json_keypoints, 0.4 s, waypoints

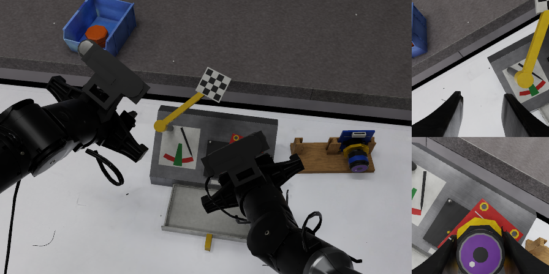R 414 -37 141, 83 26 -49, 45 -83 32, 34. L 409 154 238, 75 -10 -65, -40 -86 -33, 33. Camera 18 -46 758, 57 10 -81, 18 -98 0
{"right": {"points": [314.3, -68.3, 199.8, 401.9, -14.3, 132.6, 426.3, -59.1, 149.8]}, "left": {"points": [318.7, 166.0, 316.6, 398.2, 131.0, 229.7, 419.4, 176.5, 247.0]}}

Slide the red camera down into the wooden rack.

{"right": {"points": [291.2, -161.0, 228.2, 401.5, -154.6, 180.2, 401.7, -174.5, 182.1]}, "left": {"points": [318.8, 165.8, 316.6, 398.1, 130.2, 229.5, 419.8, 176.8, 247.2]}}
